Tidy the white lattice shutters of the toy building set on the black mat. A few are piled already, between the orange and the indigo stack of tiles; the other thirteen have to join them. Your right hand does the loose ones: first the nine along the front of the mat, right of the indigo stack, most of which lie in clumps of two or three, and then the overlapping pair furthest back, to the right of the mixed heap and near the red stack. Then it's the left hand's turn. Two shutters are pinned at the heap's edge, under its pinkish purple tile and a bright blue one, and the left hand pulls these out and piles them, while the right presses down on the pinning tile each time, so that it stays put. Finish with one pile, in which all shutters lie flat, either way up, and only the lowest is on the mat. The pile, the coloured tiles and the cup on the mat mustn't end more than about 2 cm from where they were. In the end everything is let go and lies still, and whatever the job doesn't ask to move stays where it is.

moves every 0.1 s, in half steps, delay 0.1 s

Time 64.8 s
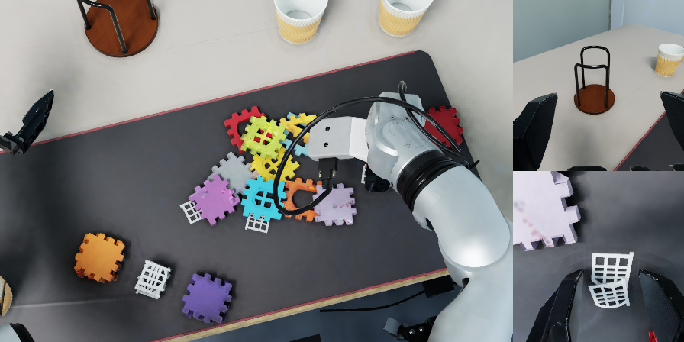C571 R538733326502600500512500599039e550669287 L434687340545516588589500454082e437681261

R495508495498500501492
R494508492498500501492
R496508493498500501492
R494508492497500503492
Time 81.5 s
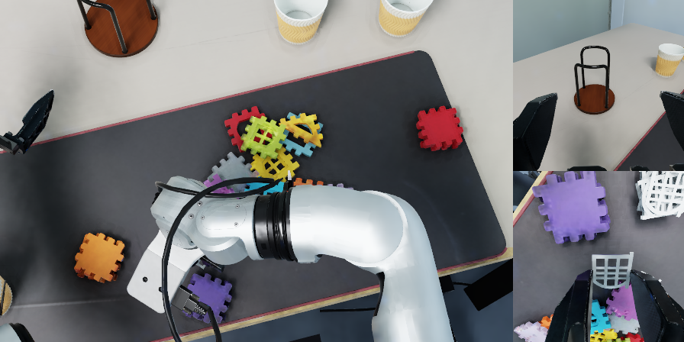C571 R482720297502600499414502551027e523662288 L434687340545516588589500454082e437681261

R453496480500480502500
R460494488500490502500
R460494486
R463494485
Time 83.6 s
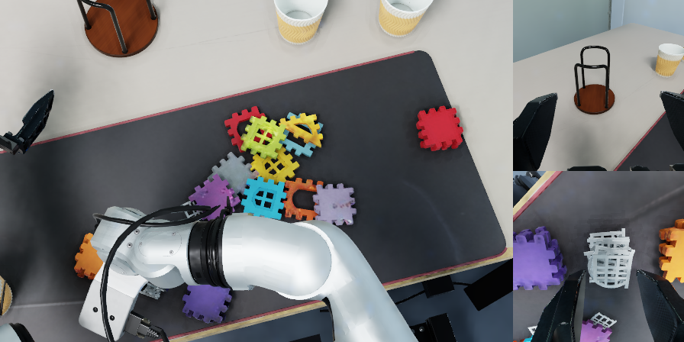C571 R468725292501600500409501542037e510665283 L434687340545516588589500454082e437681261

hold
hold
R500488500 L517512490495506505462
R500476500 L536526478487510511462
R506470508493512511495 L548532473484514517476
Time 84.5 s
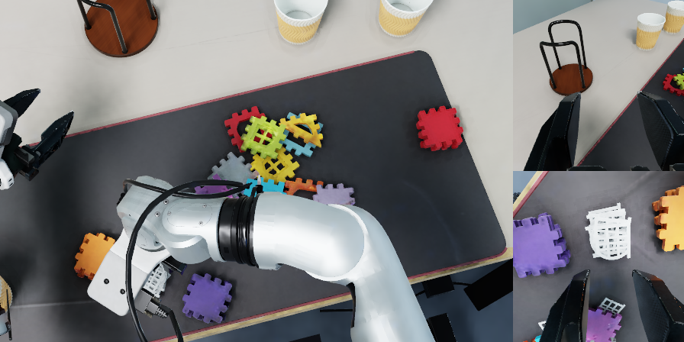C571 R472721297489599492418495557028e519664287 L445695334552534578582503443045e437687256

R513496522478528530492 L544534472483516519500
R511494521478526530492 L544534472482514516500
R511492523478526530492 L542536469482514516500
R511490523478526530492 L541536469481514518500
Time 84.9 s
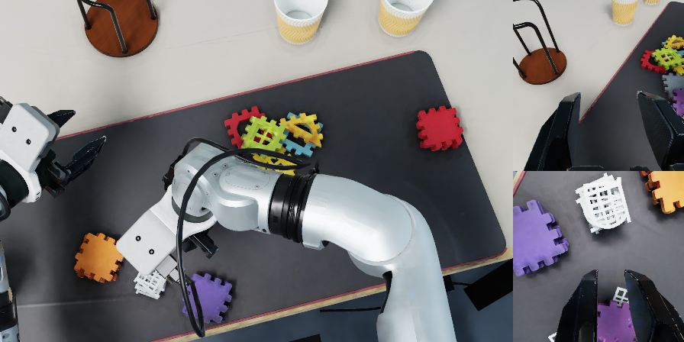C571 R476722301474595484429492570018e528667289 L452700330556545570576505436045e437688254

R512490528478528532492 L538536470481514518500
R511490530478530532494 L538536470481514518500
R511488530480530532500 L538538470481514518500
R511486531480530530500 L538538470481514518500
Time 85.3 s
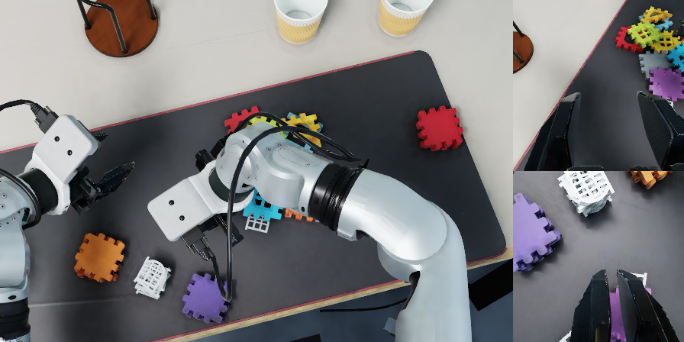C571 R481724306453586478447493585007e537672289 L461707324557559557568505427045e437689254

R511486531480530532500 L538536472484512517500
R511490531480530532500 L539536475484514517500
R512492534480530532500 L537538474484514517500
R511500531482528531500 L534544477483514519500
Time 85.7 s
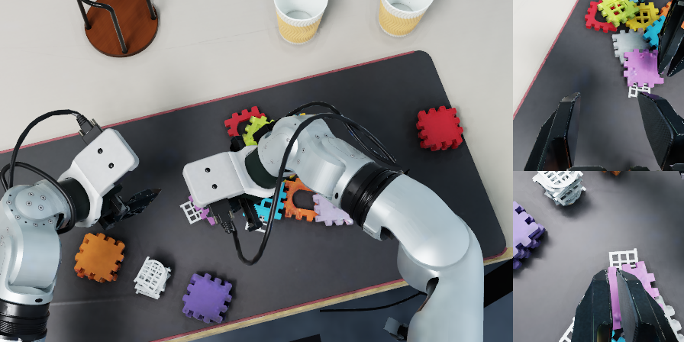C571 R484725312437574479466497594007e542677288 L469714318555570544560503420045e438689255

R508506527485526529500 L530544478484512517500
R502500517491516520500 L517530488489508512500
R495500511495506513500 L511528490489506510500
R494504507498502508500 L510528492491504510500
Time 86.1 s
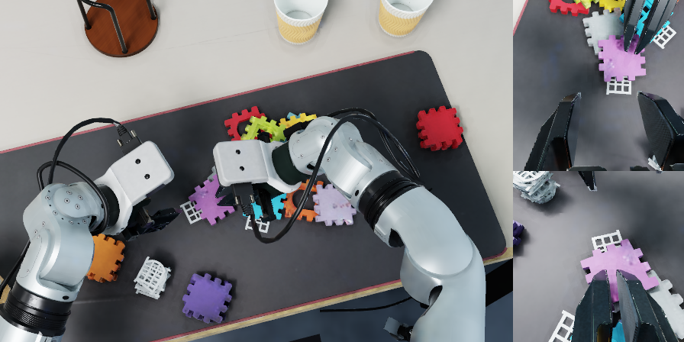C571 R486727315427566483478501597007e543682286 L474720315553578534553501415045e440689257

R499508506 L510528494492504508500
R499506504 L507522496494502507500
R498504501 L504518499
R498506500 L504514499
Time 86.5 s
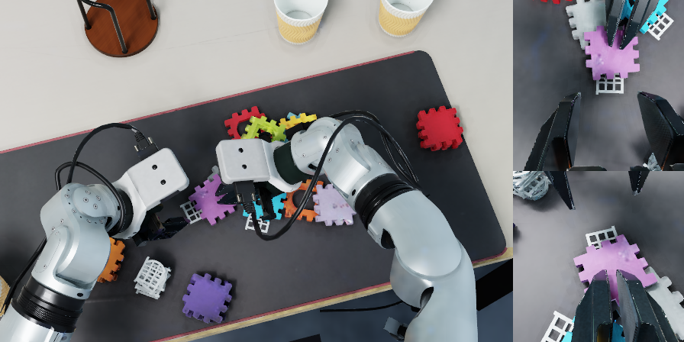C571 R486730316425564483479501598007e541683286 L476724313551581528550499413045e441689258

R500506500 L502514500500498502500
R500508498 L502516499
R500510498 L502516499
R499510496 L500514500
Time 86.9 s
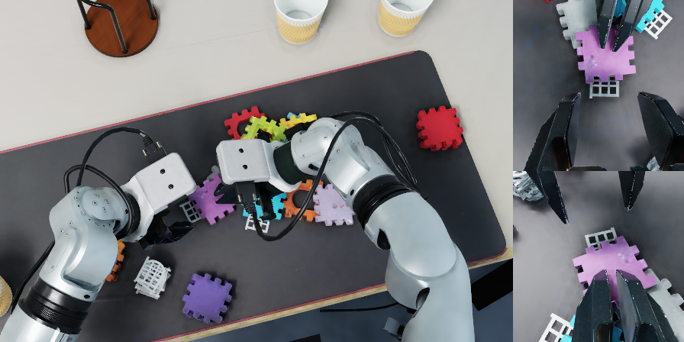C571 R486730316424563483478500597007e540684286 L477726312550582528550499413045e442690258

R501510496 L500508502
R503510495 L497504503
R503510495 L495502503
R501510494 L495502503
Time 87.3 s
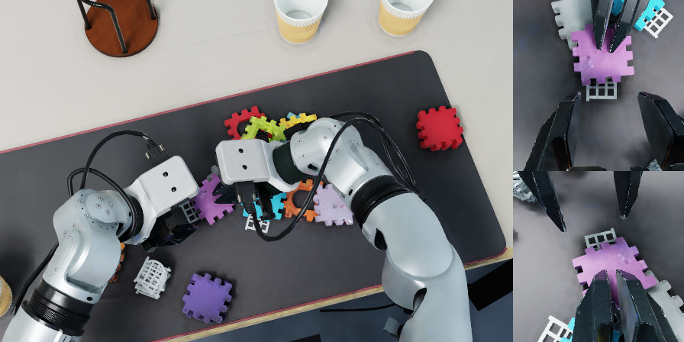C571 R485730316424562483477499597006e539684286 L478727312550582528550499413045e442691258

R503510495 L495502503
R503510495 L495502503
R503510495
R503510495
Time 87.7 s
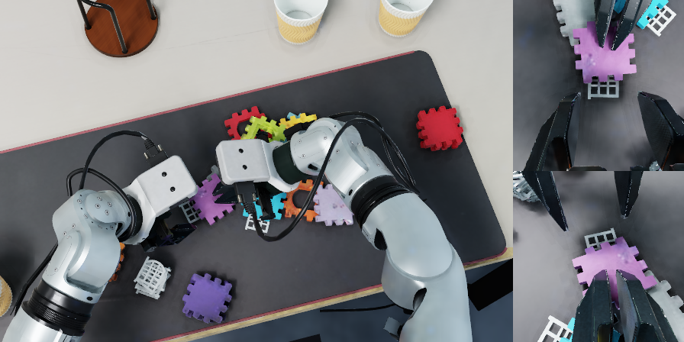C571 R485730316424562483477499597006e539684286 L477728312550582528551499414045e442691258

R503510495
R503510495
R503510495 L503510503500504500495
R503510495 L504520507500508500495
R503510495 L502524507498508500500
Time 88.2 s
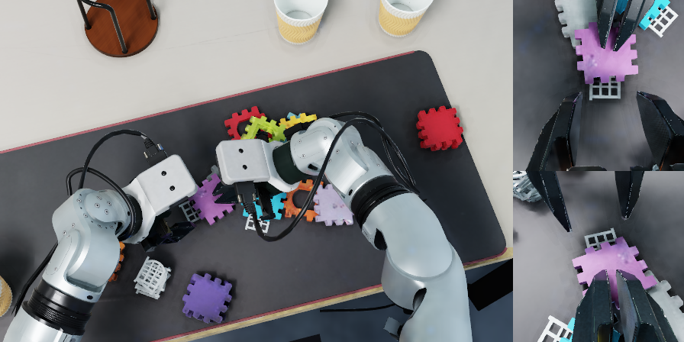C571 R485730316424562483477499597006e539684286 L477728313550582528550499413042e443691258

R503510495 L503522505
R503510495 L503514505
R503510495 L503510503
R503510495 L501506502501502502495
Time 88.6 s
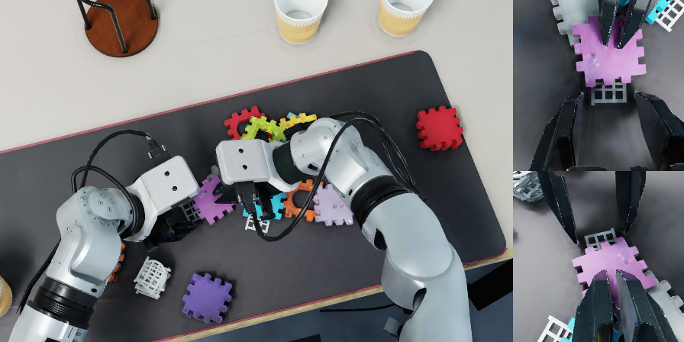C571 R485730316424562483477499597006e539684286 L478732314552581526548498412041e444692258

R503510495 L500504500500500502495
R503510495 L500504498500500502492
R503510495 L501504496498500501492
R503510495 L501504496498502501492
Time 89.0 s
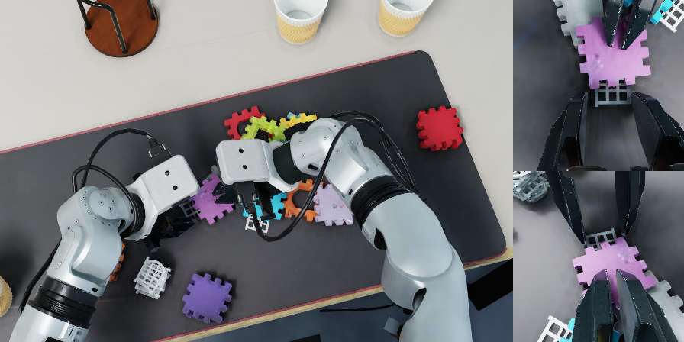C571 R485730316424562483477499597006e539684286 L478732314551581527548499412031e444692259

R503510495 L501504496498502501492
R503510495 L500504498498500501492
R503510495 L500504498500500502492
R503508495 L500504498500500502495
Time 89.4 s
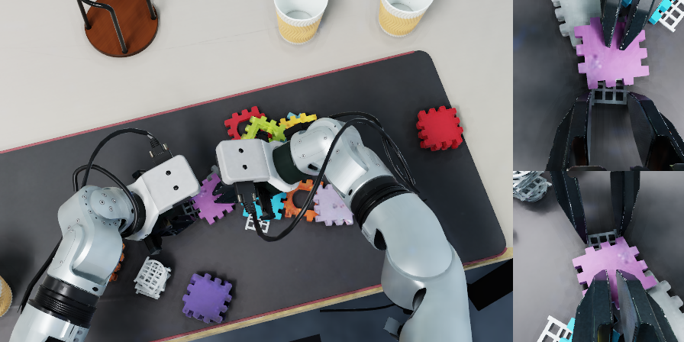C571 R485730316424562483477499597006e539684286 L478732314551582527547499412028e444692259

R503508495 L501504496498500500495
R503508495 L495500497498500500506
R505510497 L489498495
R505510497 L481496495
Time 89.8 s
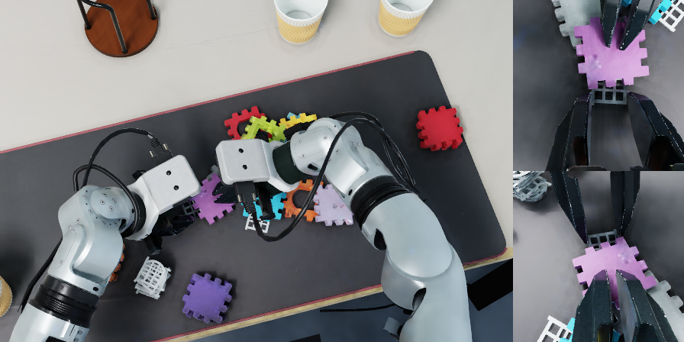C571 R485730316424562483477499597006e539684286 L478732314551582527547499412028e444692259

R505510495 L475496494
R505510495 L472496495
R505508495 L472494497
R507510498 L478486499
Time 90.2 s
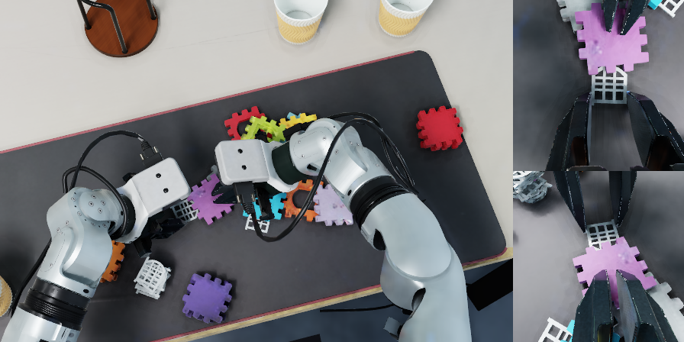C571 R485730316423562483477499597006e539684286 L474732313551582525547498412028e442691258

R507508498 L481478502
R507508498 L493460502
R505508495 L499444504
R507508498 L503452505
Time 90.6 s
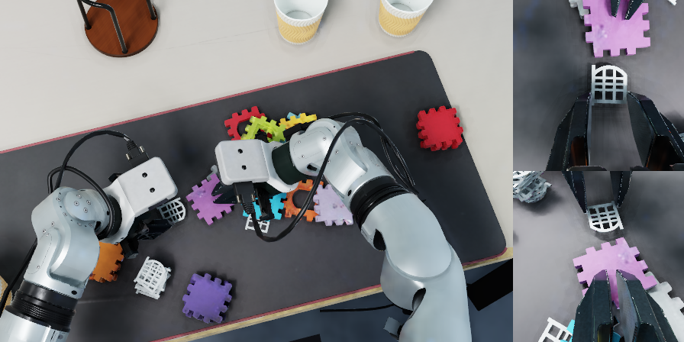C571 R485730316423562483477499597006e539684286 L471729312549583525548498412028e440690257

R507508498 L503472505
R507508498 L503486505
R505508497 L501486506
R505508497 L501486506
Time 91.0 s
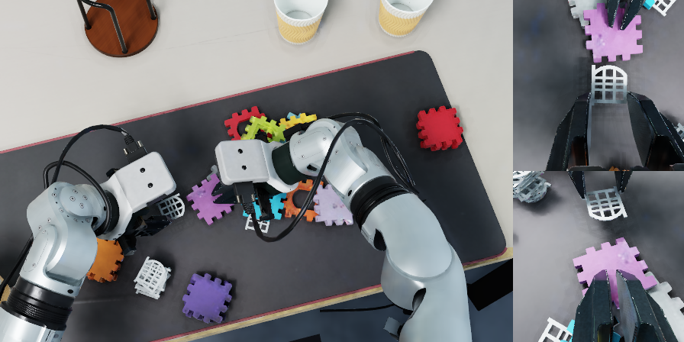C571 R485730316423562483478499597006e539684286 L471726312550583525548498412027e440688258

R505508497 L501486506
R503508497 L501490504
R505508497 L501494502
R503508497
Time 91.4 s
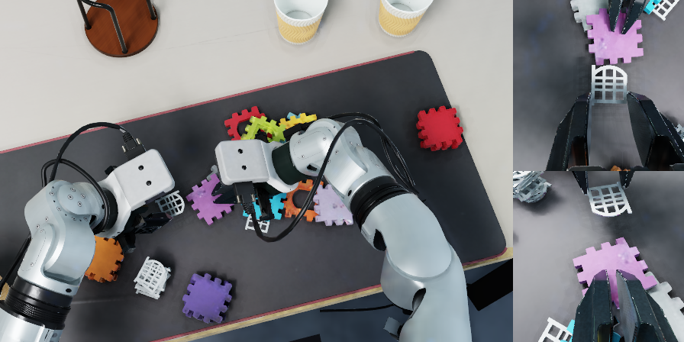C571 R485730316423562483477499597006e539684286 L471725313550582526548498412027e439688258

R503508497
R503506497
R505508495
R502502499499500498500 L499484496502512500500
R501498502500500500500 L498466491500522500500
R502492500 L492470465500534500500
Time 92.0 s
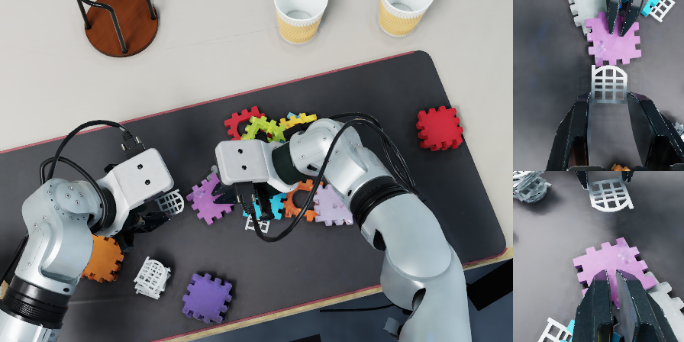C571 R485730316423562483477499597006e539684286 L471721313552582525543500410027e438687257

R500486500 L487486441498540500500
R500476500 L484494430498544500500
R498466500 L490492432500546498500
R502462500492508498500 L490492438500540498500
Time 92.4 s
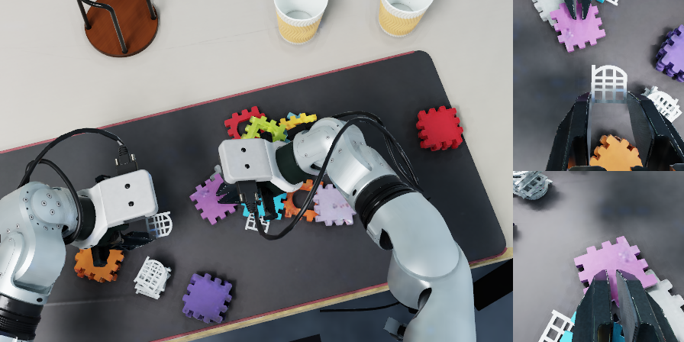C571 R487729316425564483479501598006e542683286 L468718302556582511519499402027e433683253

R504460501484516496500 L489494442500538498500e472476473
R506468499475524494500 L492506455499530498500e478476480
R508474500473526493500 L495522460497524497500
R510480500473526493500 L504530476497514495500
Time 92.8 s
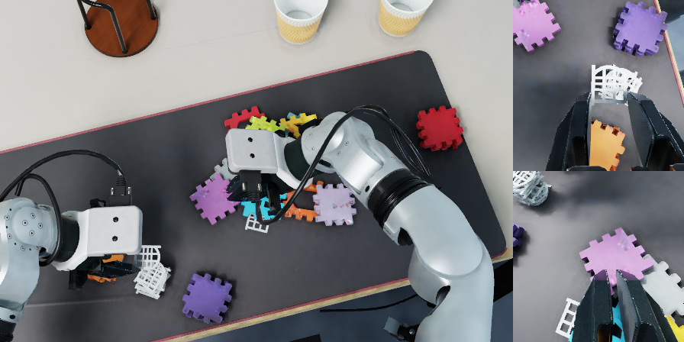C571 R491727316428567484493515599006e546680286 L466718294557582499499500400027e429681249

R512480501473528493500 L497532487
R512480503473528493500 L497528495
R512480503473528493500 L495524497e498494500
R512480503475528492500 L494516499e496488501
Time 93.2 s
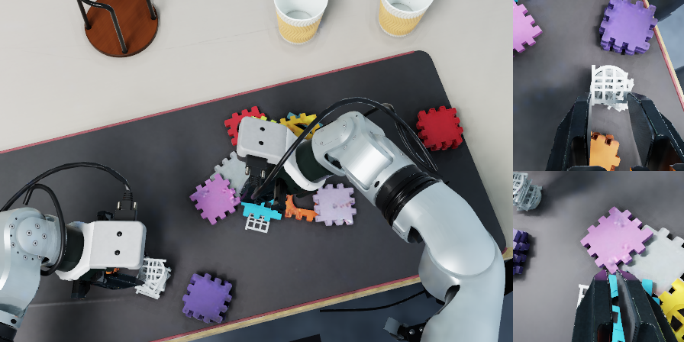C571 R495727316431571485512532594006e547678286 L466722293558582498496501400027e429681248

R514482503475528492500 L499512496
R505480503484516498500 L501508496
R503480505486514499500 L496506499
R504482507486516499500 L496504499
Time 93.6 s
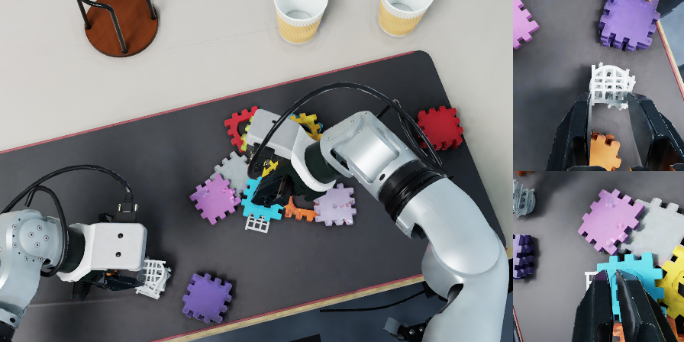C571 R498727315433573484525542587006e548676287 L466723292558582498496500400027e429680249

R505482505484518498500 L496504499
R503484505484518498500
R504482507484518498500 Le496488501
R502482507488516499500 Le495486503
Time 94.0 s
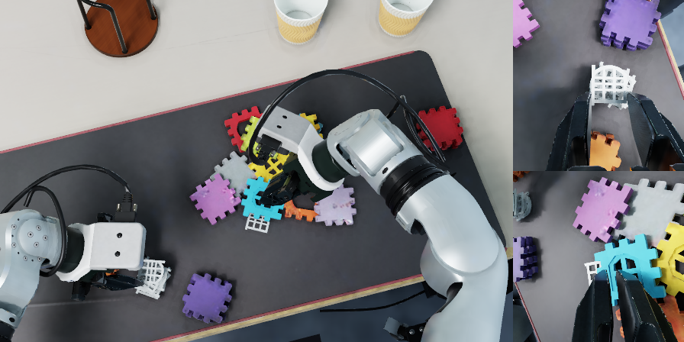C571 R501727315435575483536549579006e547676287 L466723292558581498497500400027e429680249

R497482505493508502500
R493482504
R490482508
R490482506503500505500
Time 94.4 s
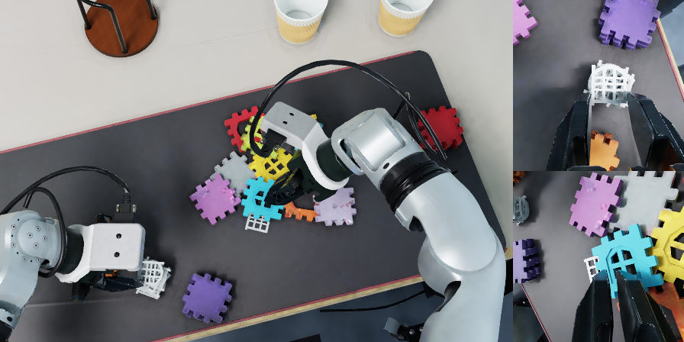C571 R502727315436575483542553574006e547675287 L465724292558581497497499400027e428679249

R490482508505500505500
R490482508505500505500
R490486506
R493490502
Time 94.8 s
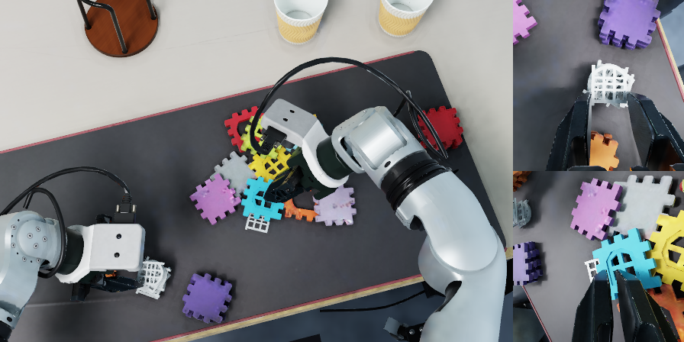C571 R501725316435574484542552574006e547675287 L466724292558581497497499400027e428679249

R496494501
R498496501
hold
hold
